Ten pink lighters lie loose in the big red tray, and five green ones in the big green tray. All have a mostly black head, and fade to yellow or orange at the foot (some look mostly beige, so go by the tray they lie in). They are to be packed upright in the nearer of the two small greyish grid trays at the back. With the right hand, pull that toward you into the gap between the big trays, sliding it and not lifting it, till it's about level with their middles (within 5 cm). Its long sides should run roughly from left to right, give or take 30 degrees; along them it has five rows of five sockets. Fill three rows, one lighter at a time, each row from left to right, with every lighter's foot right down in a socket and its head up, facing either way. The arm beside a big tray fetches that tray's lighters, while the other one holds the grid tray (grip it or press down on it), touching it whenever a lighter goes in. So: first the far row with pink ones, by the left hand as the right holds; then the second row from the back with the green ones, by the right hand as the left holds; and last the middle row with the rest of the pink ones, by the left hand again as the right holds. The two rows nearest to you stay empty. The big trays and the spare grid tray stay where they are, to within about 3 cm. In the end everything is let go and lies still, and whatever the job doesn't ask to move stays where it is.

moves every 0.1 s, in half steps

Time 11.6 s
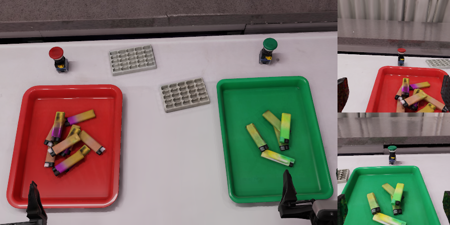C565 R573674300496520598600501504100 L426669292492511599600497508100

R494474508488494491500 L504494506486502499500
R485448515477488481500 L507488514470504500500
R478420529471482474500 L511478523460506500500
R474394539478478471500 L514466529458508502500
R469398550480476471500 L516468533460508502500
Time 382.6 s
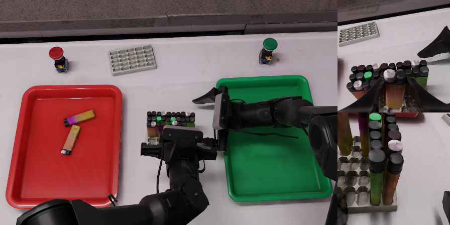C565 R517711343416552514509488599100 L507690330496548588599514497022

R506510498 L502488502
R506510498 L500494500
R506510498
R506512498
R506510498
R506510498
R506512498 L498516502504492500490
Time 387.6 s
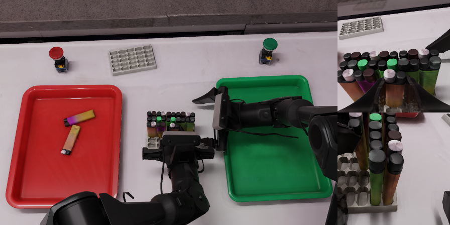C565 R517711343416552514509488599100 L506700334490542590599513505022

R506510498
R506510498
R508512498
R506512498
R506510498
R508510498
R508512498
R508510498
R506510498
R506510498
R508510498
R508510498 L500498500500498500514
R506512498 L500498500502498500508
R506510498 L500498500502500500505
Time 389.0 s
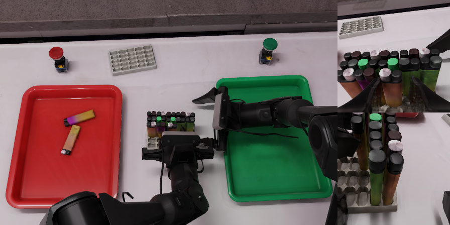C565 R517711343416552514509488599100 L505700334490543590599513505031

R508510498
R508512498
R506510498
R506510498 L501490490
R508510498 L499484480
R508510498 L500476468
R506512498 L502472458
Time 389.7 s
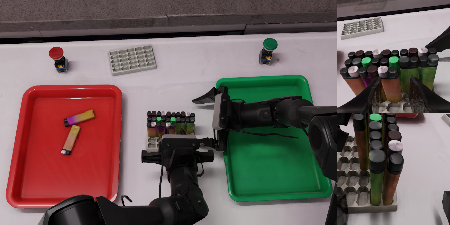C565 R517711343416552514509488599100 L505699331491542590599512504030

R506512498 L503472448
R508510498 L503474442498498502500
R508510498 L495476452504512504500
R506512498 L486478463508528506500
R508510498 L471482476510538507500
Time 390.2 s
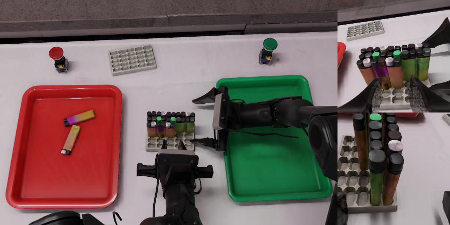C565 R517711343416552514509488599100 L504692322497540592599514497030

R508510498 L469486484510546503500
R506510498 L458494490504546500500
R506510498 L446498493500542498500
R508510498 L432504496496534498500
R508510498 L424508496494528496500
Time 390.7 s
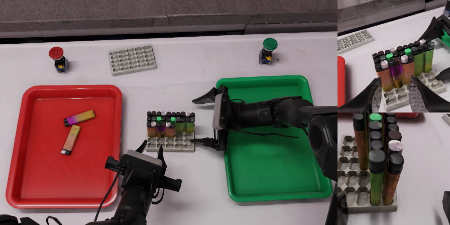C565 R517711343416552514509488599100 L492690319524538589594513469030

R506512498 L446510497494516498500
R506512498 L444512497492510496500
R508510498 L436514499490506495500
R508510498 L436516501490504497500
R506512498 L432520502488500497500
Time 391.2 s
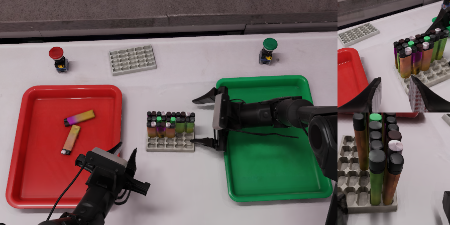C565 R517711343416552514509488599100 L479690318533542585592508461030

R508512498 L426520502486496497500
R508510498 L430520502488494497500
R508510498 L426524502486492497500
R508510498 L420528504484488497500
R506512498 L430526502486488497500
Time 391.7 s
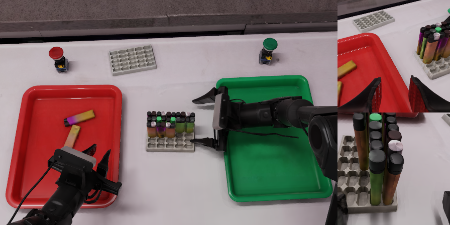C565 R517711343416552514509488599100 L464692318531547582593503463030

R508510498 L428530502484486499500
R508510498 L422532504482484499500
R508512498 L432528504484486499500
R508510498 L434532502480486499500
R508510498 L434534502480486501500
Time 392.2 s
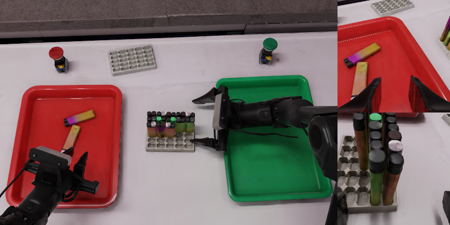C565 R517711343416552514509488599100 L451696317526554580595501469030

R508510498 L442532503482486499500
R508512498 L450532503482488501500
R508510498 L456530506482490501500
R508510498 L460530508480490501500
R508512498 L467524510484490499500
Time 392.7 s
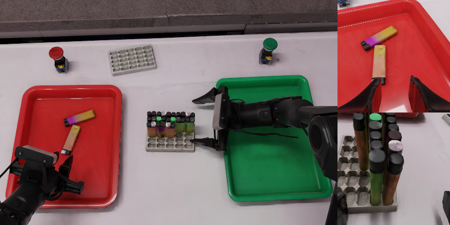C565 R517711343416552514509488599100 L443699316522562575596501471030

R508510498 L473526511484492499500
R508510498 L475528513484492499500
R508510498 L477530513484492499500
R508510498 L477532513484492499500
R508510498 L477532511484492501500
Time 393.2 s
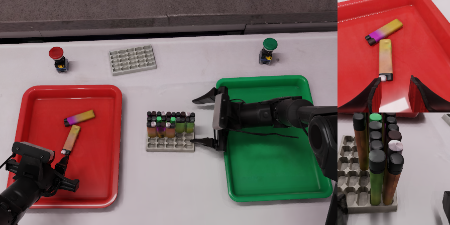C565 R517711343416552514509488599100 L440701317522566572595502469030

R506510498 L479532511484492501500
R506510498 L481526509486492499500
R508512498 L486522507488490497500
R508512498 L488520507490490495500
R508510498 L488520507492490496500
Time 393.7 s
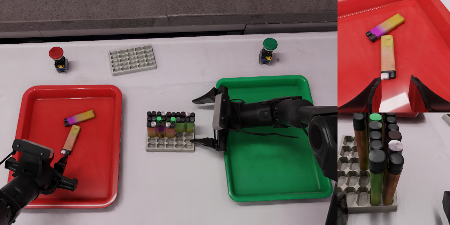C565 R517711343416552514509488599100 L439703318522569569595502468030

R508510498 L488518507492490496500
R508510498 L488516507492490496500
R508512498 L492510508496490496500
R508512498 L494508504496492498500
R508510498 L494506502
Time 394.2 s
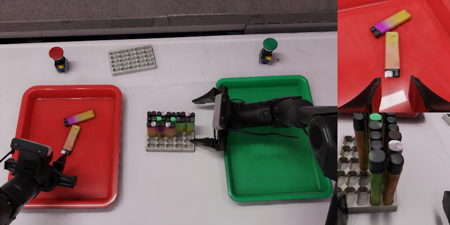C565 R517711343416552514509488599100 L438705318520571568596499473030

R508510498
R508512498
R508510498
R508510498
R508512498 L505508514502502500504
R508510498 L508518530504502498500
R508510498 L508514528
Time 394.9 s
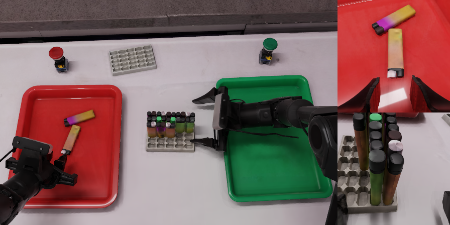C565 R517711343416552514509488599100 L437708320519572567596499473033

R508510498 L512512531508500496500
R508510498 L512512529510500499500
R506510498 L512514529510502499500
R506510498 L509504523510502499500
R508510498 L509502519508502498500
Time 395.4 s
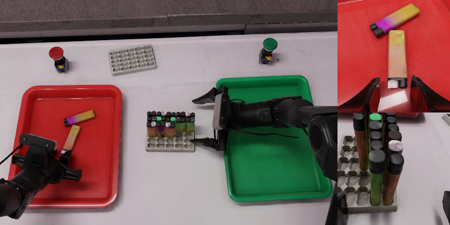C565 R517711343416552514509488599100 L438712324519571568596500473033

R508510498 L509500515
R508510498 L509502515504502500500
R508512498 L509502515
R508510498 L509504515
R508510498 L509506513504502498500
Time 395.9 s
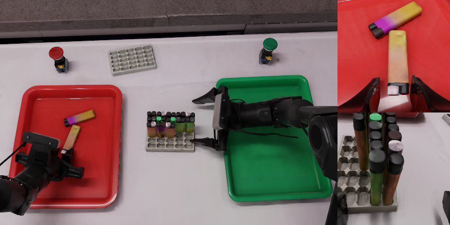C565 R517711343416552514509488599100 L439714326519571568597500474033

R508510498 L508502508
R508510498 L508502502
R508510498 L506502498
R508510498 L506502496
R508510498 L504502496
R508512498 L504502494
R508510498 L504502496
R508510498 L504502496
R508510498 L504502496
R508510498 L504502496
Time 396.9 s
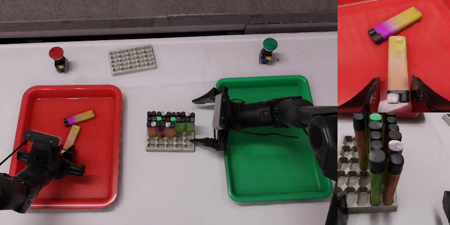C565 R517711343416552514509488599100 L439715328519570569596500474033

R508510498 L502502496
R508510498 L502502496
R508510498 L500502496
R508510498 L500502496
R508510498
R508510498
R508510498
R508512498 L500502498498500500493
R508510498 L500502498498500500493
R508510498 L498502498498500500486
R508510498 L498500498498500500486
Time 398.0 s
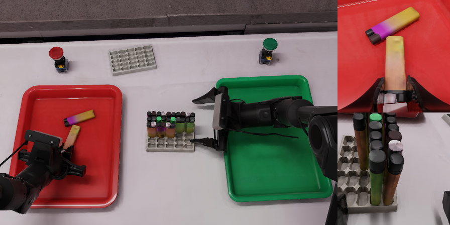C565 R517711343416552514509488599100 L440715328520569569596500473023

R508510498 L498500498498500500487
R508510498 L498502498498498500487
R508512498 L498502498498498500493
R508512498 L498500500498498500493
R508510498 L498492498498498500493
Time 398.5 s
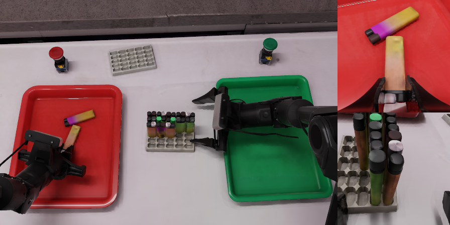C565 R517711343416552514509488599100 L440714327520570569596500472022

R508510498 L498484498
R508512498 L498478500
R508510498 L500472504
R508510498 L507458510509510511490
R508510498 L513444515517522519490
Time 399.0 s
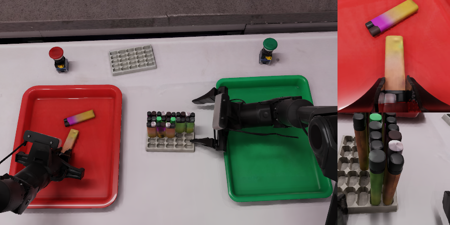C565 R517711343416552514509488599100 L439714325519574565596500473022

R508510498 L519438519521532527490
R508512498 L523440523522536531490
R508510498 L529442524522538533490
R508510498 L531442526522538533490
R508510498 L535442526522540533490
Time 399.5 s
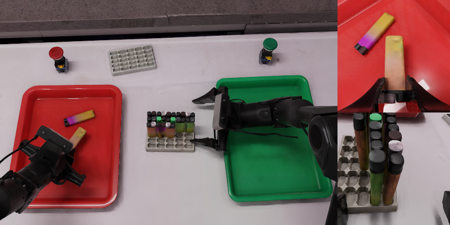C565 R517711343416552514509488599100 L443706324518574564583523449022

R508510498 L537442526520540531490
R508510498 L539442524520540531490
R508510498 L543442524520540531490
R508510498 L545442522522540531490
R508510498 L547442523522540529490
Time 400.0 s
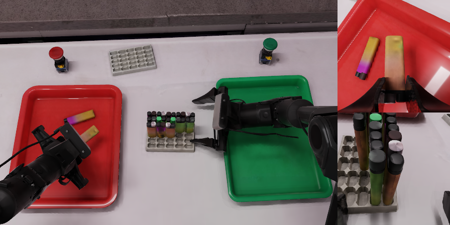C565 R517711343416552514509488599100 L449700325519575564558544431022

R508512498 L549442523523540527490
R508512498 L551442521521538527490
R508510498 L555442521521540527490
R508510498 L557444519520542529490
R508512498 L557444519521540527490
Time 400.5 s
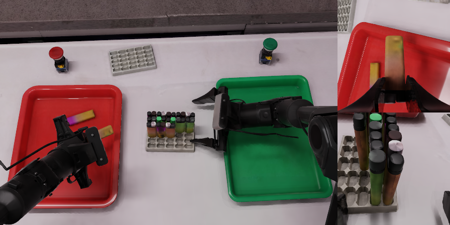C565 R517711343416552514509488599100 L458694326521575563527557423022

R508510498 L559444517520542529490
R508510498 L561444517521542527490
R508512498 L561446515521542527490
R508510498 L563448513518540529490
R508510498 L563448513519540527490
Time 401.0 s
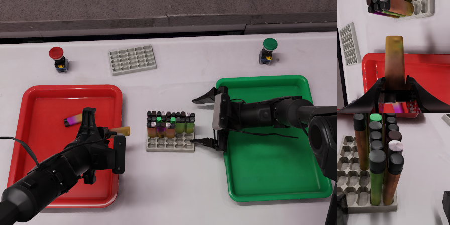C565 R517711343416552514509488599100 L468688327522575563491566425022

R508512498 L565452512517538527490
R508510498 L565456512516538529490
R508510498 L565460512514538529490
R508512498 L565462512516538531490
R508510498 L566462510516538531490
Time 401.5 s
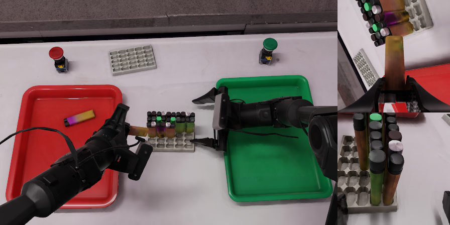C565 R517711343416552514509488599100 L480684327522575562458565436022

R508510498 L566464510516536531490
R508512498 L566464510516536533490
R508510498 L564464509518536535490
R508510498 L564464509518536535490
R508512498 L562466509518536535490
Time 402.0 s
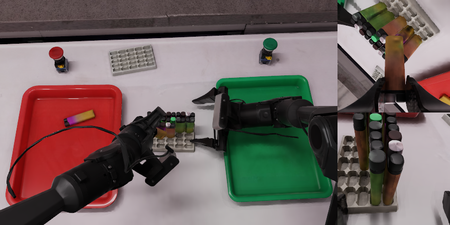C565 R517711343416552514509488599100 L492682327519577562430555453022

R508510498 L557466511518534537490
R508510498 L555468511518534537490
R508512498 L553468511518532539490
R508510498 L551468511518532539490
R508510498 L547470513520530541490
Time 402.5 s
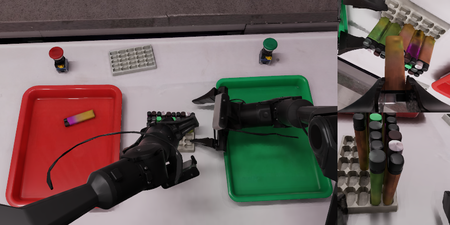C565 R517711343416552514509488599100 L503681327513577562410536474022

R508512498 L543470512520530541490
R508510498 L537472514520528543490
R508510498 L533470514518526543490
R508512498 L521468513514516531490
R508510498 L515468515514514531490
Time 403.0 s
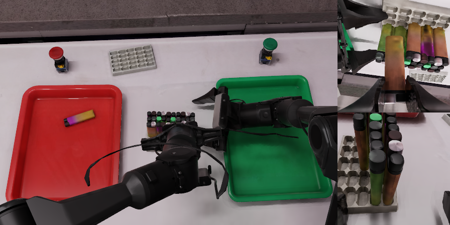C565 R517711343416552514509488599100 L511683328504576565401512492022

R508510498 L511468517516514533490
R508512498 L509466515516514529490
R508512498 L505468516515510525490
R508510498 L503468518513508523490
R508510498 L503468522513506523490
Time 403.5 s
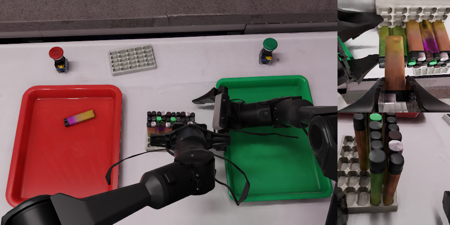C565 R517711343416552514509488599100 L514686329497575566400495500022

R508510498 L501470522513506523490
R508510498 L499466518513506517490
R508510498 L495460516511504511490
R508512498 L493454514512502507490
R508510498 L493452514512500505490
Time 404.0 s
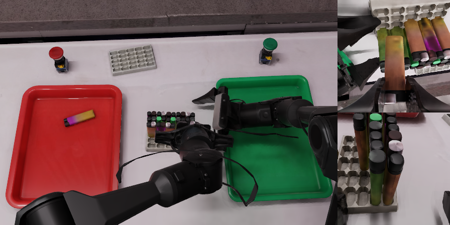C565 R517711343416552514509488599100 L515687330493574567401488504022

R508510498 L493454512512500503490
R508510498 L491454512512500503490
R508510498 L493460510510500503490
R508512498 L496466508508500500490
R508510498 L498478504
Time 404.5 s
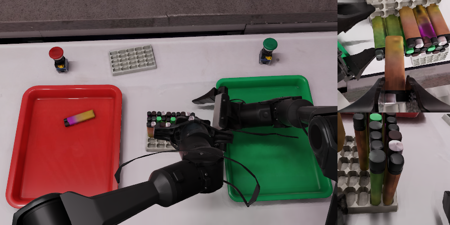C565 R517711343416552514509488599100 L514683331492571570401486503022

R508510498 L500490500
R508512498
R508512498
R508510498
R508510498
R508512498 L498512502
R508510498 L498524504
R508510498 L498534504
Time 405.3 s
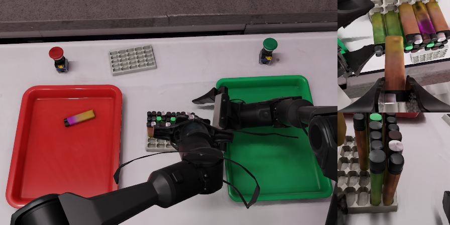C565 R517711343416552514509488599100 L514682331492570571401486503022

R508510498 L498544504
R508510498 L500550504
R508510498 L502552506
R508512498 L502554506
R508512498 L500552504
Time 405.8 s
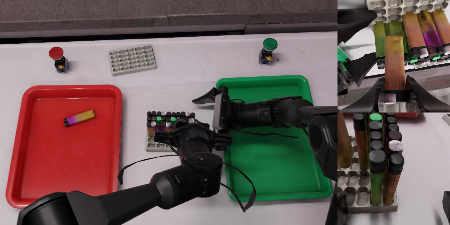C565 R517711343416552514509488599100 L514688332493570571401486503022

R508510498 L498542504
R508510498 L496538506
R508510498 L494536506
R508510498 L494538508
R508512498 L492534506
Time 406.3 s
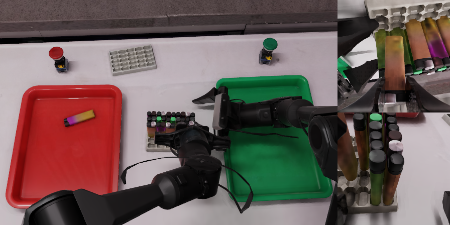C565 R517711343416552514509488599100 L514692332493569572401487504022

R508510498 L489532509
R508510498 L487530511
R508512498 L485532513
R508510498 L487528509
R508510498 L490524505
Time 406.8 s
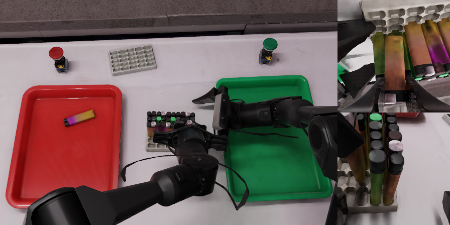C565 R517711343416552514509488599100 L513694334493569572401487504022

R508510498 L492520502
R508510498 L492520502
R508512498 L492520502
R508512498 L494518502
R508510498 L496510500
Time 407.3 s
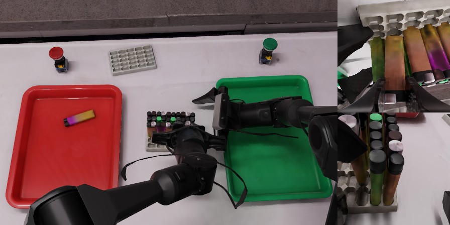C565 R517711343416552514509488599100 L512697334493570571401486504022

R508510498 L498504500
R508512498
R508510498
R508510498
R508512498
R508510498
R508510498
R508510498 L498504500
R508510498 L498508500
R508510498 L498510500
R508512498 L498512500
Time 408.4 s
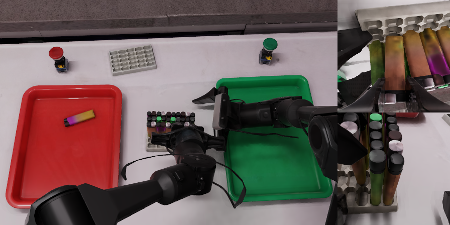C565 R517711343416552514509488599100 L512698334493571570401486503022

R508512498 L502508500
R508510498 L506508500
R508510498 L508508498
R508512498 L512508499
R508512498 L512508499
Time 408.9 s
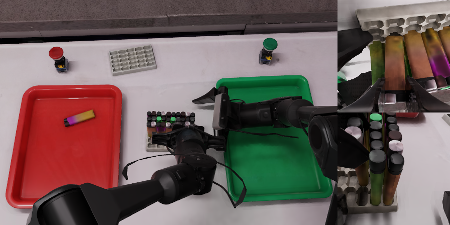C565 R517711343416552514509488599100 L512698335493570571401486503022

R508510498 L510506499
R508510498 L508500496
R508512498 L506498496
R508510498 L502500498
R508510498 L500504496
R508512498 L500506496
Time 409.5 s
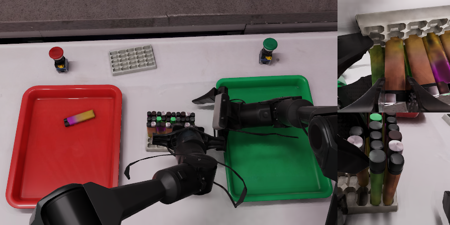C565 R517711343416552514509488599100 L512700335492570570401486503022

R508510498 L498506498
R508510498 L498504498
R508512498 L498502498
R508510498
R508510498
R508512498 L500502496
R508512498 L500502496
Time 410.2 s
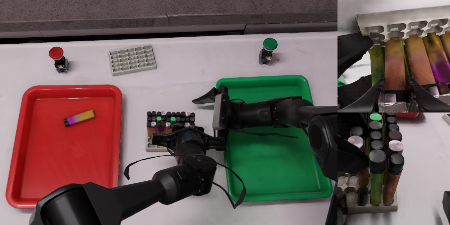C565 R517711343416552514509488599100 L512700335492570571401486503022

R508510498
R508510498
R508512498
R508512498
R508510498
R508510498
R508512498
R508512498
R508510498
R508510498 L498502500500500500514
R508512498 L498502500500500500508
